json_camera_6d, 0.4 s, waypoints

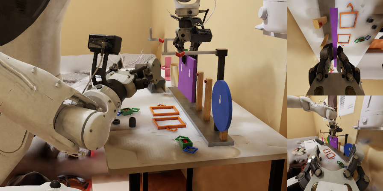R -8 -79 838, 46 -59 66, 87 14 -48, 100. L 149 -120 1195, 3 97 25, -99 7 -15, 11. Camera 445, 0 -96 -29
{"right": {"position": [-0.008, -0.079, 0.838], "rotation": [-0.189, -0.796, -0.575, 0.866, 0.141, -0.480], "gripper": 0.100}, "left": {"position": [0.149, -0.120, 1.195], "rotation": [0.159, 0.241, -0.957, -0.987, 0.072, -0.146], "gripper": 0.011}}

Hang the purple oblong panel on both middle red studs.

{"right": {"position": [-0.008, -0.079, 0.837], "rotation": [-0.189, -0.797, -0.573, 0.865, 0.141, -0.481], "gripper": 0.100}, "left": {"position": [0.169, -0.106, 1.195], "rotation": [0.156, 0.237, -0.959, -0.987, 0.070, -0.143], "gripper": 0.000}}
